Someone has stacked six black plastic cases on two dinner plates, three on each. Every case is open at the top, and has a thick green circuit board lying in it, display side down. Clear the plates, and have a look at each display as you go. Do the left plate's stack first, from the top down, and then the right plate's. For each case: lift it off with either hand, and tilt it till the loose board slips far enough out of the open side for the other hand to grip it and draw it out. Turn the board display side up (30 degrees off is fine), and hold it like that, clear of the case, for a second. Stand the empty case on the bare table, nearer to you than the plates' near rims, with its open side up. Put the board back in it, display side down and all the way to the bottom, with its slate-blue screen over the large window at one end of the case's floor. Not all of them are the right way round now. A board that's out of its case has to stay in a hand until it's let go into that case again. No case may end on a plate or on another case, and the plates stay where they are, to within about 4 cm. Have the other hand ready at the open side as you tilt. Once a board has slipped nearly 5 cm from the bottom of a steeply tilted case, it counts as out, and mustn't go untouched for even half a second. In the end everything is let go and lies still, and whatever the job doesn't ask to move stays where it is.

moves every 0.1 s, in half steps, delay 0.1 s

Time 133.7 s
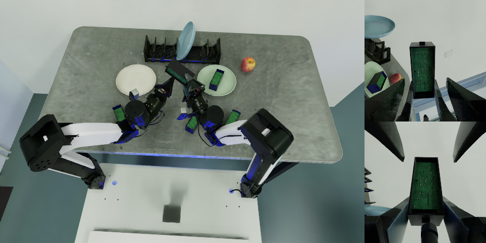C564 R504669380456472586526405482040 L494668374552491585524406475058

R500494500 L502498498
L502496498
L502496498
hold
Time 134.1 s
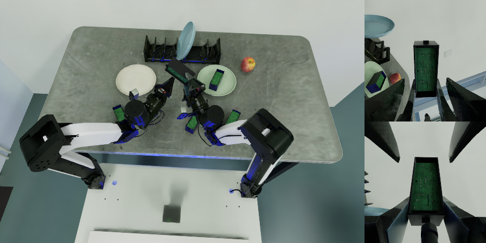C564 R504668380457470585527406481040 L494667374553491584524406475058

hold
hold
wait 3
L505500507
L510500512
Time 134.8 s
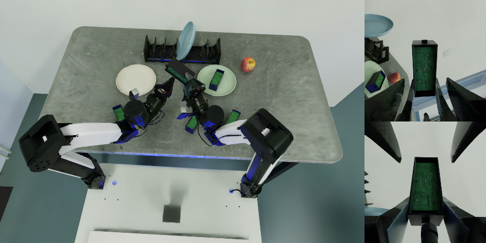C564 R504668380457470585527406481040 L494667374554490584524406474058

L513498514
L508496509
R500500500510508478490 L508496509
R502500500521516457490 L510496510
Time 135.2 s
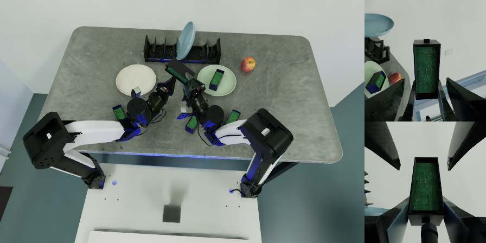C564 R504668380457470585525405480040 L495668376554491584525407474058

R500500500528520444490 L510496512
R500500500528520444490 L510494512
R500500500539528424490 L506494509
R500500500549536403490 L503496504
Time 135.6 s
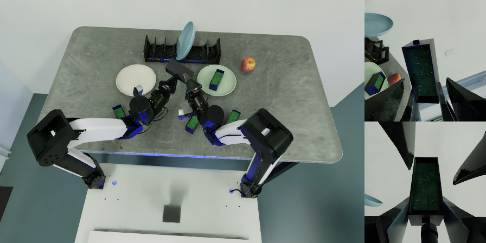C564 R504668380457470585492407464040 L497668378554491584525407474058

R500500500536526430490 L502496502
R500502500516512466490 L502496500
R500502500504504489490 L502494500
R500504500501502494490 L502494500
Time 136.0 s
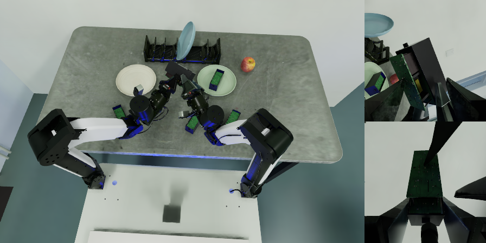C564 R504668380457470585457424451040 L497668378554491584525407474058

R500504500480486534490 L502494500
R500504500459470575490 L502494500
R498504500446460602490
R493502497443456610490
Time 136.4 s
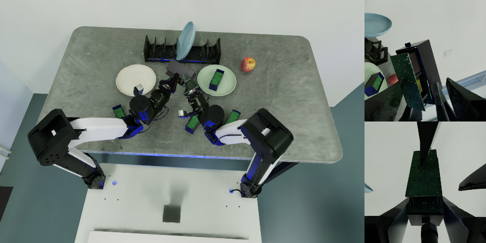C564 R505668380458470586484409461040 L497667378554490584524407474058

R493498495463468574490
R493498493484482534490
R497498496496494509490
hold
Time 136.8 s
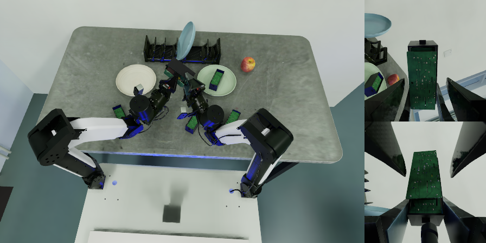C564 R504668380457471585525405481040 L497667378554490584524407473058

hold
hold
hold
hold
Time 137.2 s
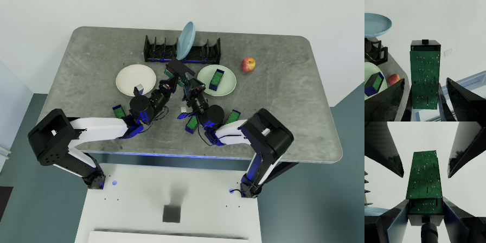C564 R504668380456471585527406481040 L497667378554490584524407474058

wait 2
L498500498493498505500
L496500499484496511500
L496500499487496508500
L494506501493496505500
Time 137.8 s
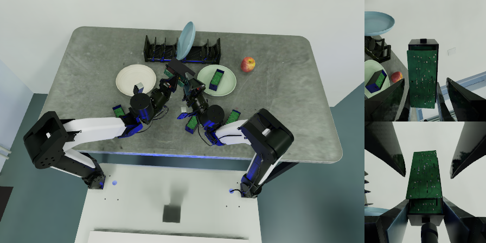C564 R504668380456471585527405481040 L498666377554496584527406478058

L496506503
L496500503
L496496501
L496496503
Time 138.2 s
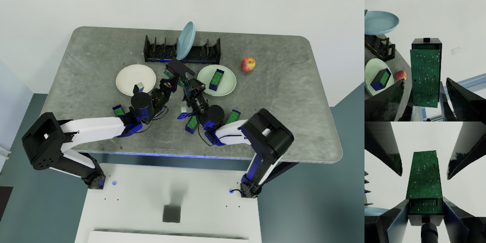C564 R504668380456471585527405481040 L497668377553499585529406481058

L498496500
hold
hold
hold
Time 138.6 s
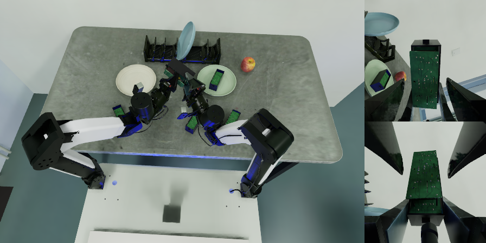C564 R504668380456471585527405481040 L497667378553499585529406481058

L500500500500500500460
L500500500500500500460
L500500500500500500460
L500500500500502500466
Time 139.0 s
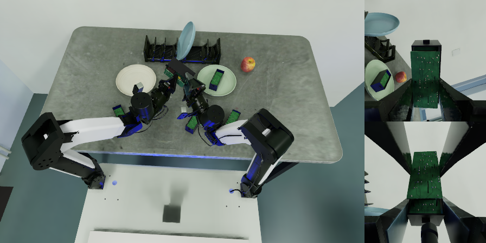C564 R504668380456471585527405481040 L497667378552499585529406481035

L500500500500502500466
L500500500500500500466
L492500489
L486500478
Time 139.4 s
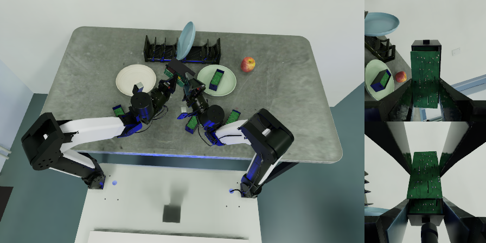C564 R504668380456471585527405481040 L497667377553499585529406481035

L477500462
L470502451
L473476454506504491490
L479448465513506481490
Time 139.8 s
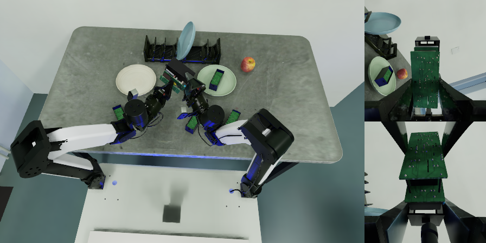C564 R504668380456470585527406481040 L492667370553499585529406481035

R478516494487496508490 L483428473518508474490
R457530486474492515490 L487422474520510474490
R444542484465490519490 L487424472520510474490
R449548487461492522490 L483424473520510474490
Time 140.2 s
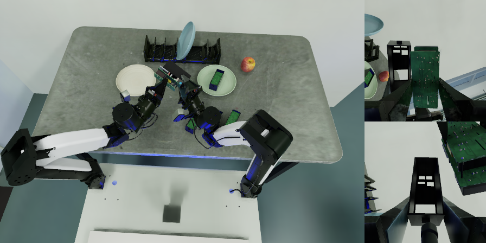C564 R498670377454475585534406490040 L489656365555483582515405471035

R451550487461492522490 L480426471522510476490
R451550487461494522490 L478426470522510476490
R451548487461494522490 L476428468522510478490
R451548487461496520490 L475428466522510478490
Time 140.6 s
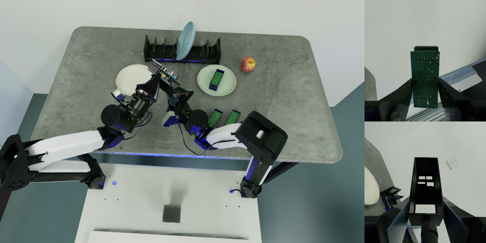C564 R489677373452488587546412514040 L485642360555465576498409460035

R453550486461498520490 L473432462524510477490
R455550486461498520490 L470436461525510479490
R457552488461500520490 L468436459525510479490
R457550488461502522490 L466438458525508481490
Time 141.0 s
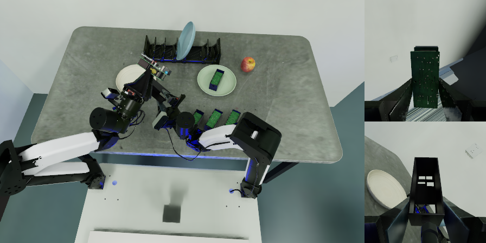C564 R480685370450503587556425535040 L480630354552448568483416448035

R459552487461504520490 L465442456525508481490
R461552487461504520490 L465444456525508483490
R463552489461506520490 L463446454525508483490
R463554489461508518490 L461450452525506483490
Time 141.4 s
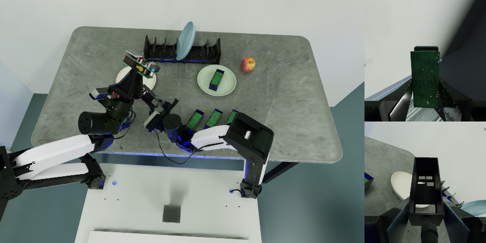C564 R472693368450516585566443550040 L473619347547433557471427438035

R467554488461510518490 L460454449527506483490
R470556489461512518490 L460456449528506485490
R472556491463514517490 L457458447528506485490
R474556491462516515490 L457462445528504485490
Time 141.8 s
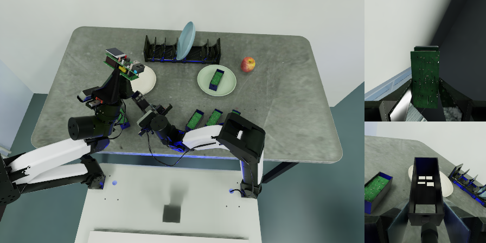C564 R465702366452531582574465557040 L464610339539419545461442429035

R478558490462518515490 L457466445526504487490
R482558491464520515490 L457468445526504487490
R487560494466522515490 L459472445526502487490
R489554496470522512490 L464478448524502489490
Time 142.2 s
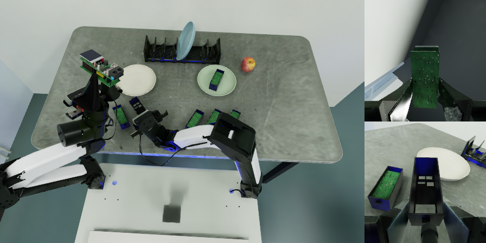C564 R460711364456544578583487554040 L455603329530409530453458422035

R496540499479516508490 L477488462519502494490
R500538498488510502490 L492496479510500500490
R500538500496506499490 L505502493
R498538500 L508504499
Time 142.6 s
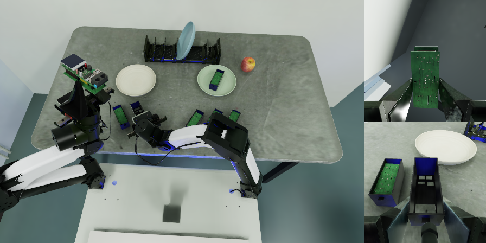C564 R459718363460551576588498548040 L450600323524405521451469419035

R498526502 L508504500
R499520504502502500490 L508504500
R501518504 L508504500
R502522502 L506504499
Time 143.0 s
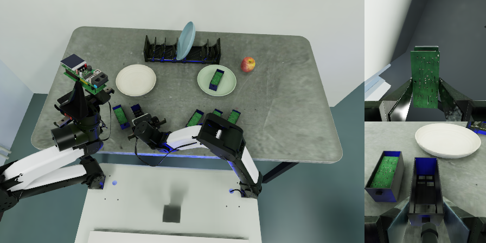C564 R458722363460552576588499547040 L450600323525405521451469419035

R504518501 L504502499
R504518501
R504518501
R505520503
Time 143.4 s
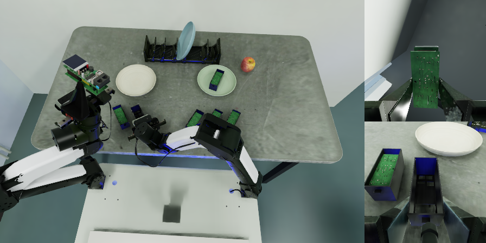C564 R458724363460551576588499547040 L451600323526406521451468419035

R504520501
R504514501
R507510503
R507508503
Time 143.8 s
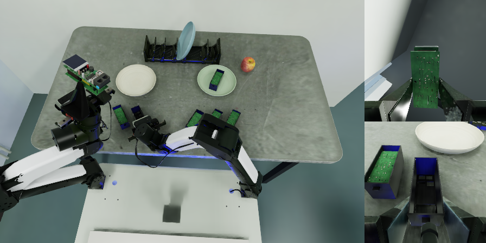C564 R458726363460551576588499547040 L451600323526406521451468418035

R507508503
R504508501
R504508501
R502506502
hold
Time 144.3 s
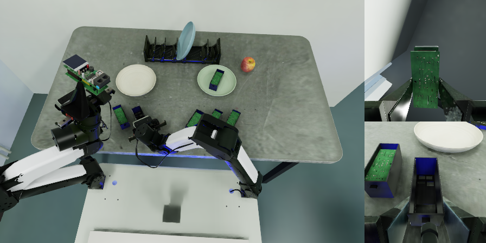C564 R459726363461552576588498547040 L451600323526406521451468418035

hold
hold
hold
R500500500498502500524 L500500500512456510490
R500500500498502500524 L500500500526412520490
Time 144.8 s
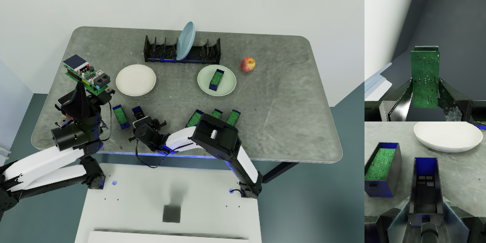C564 R459727363461552576588498547041 L451600323526406521455469416035

R500500500498500500521 L498500498533386524490
L498500498535378526490
R504472489 L498500498536376528490
R508446478 L496500501535376526490
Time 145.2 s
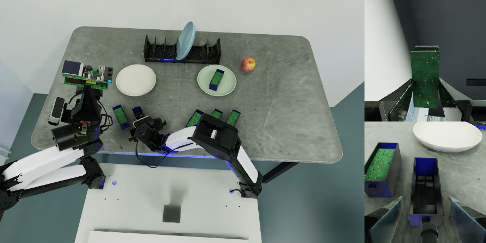C564 R459727363461552576589498546063 L451600323527406520512482402035

R515426483500508502500 L498500502535376526490
R522428490500518500500 L498500502535376526490
R545446510498528498500 L498500502535374526490
R560456525498532500500 L496500503535374526490
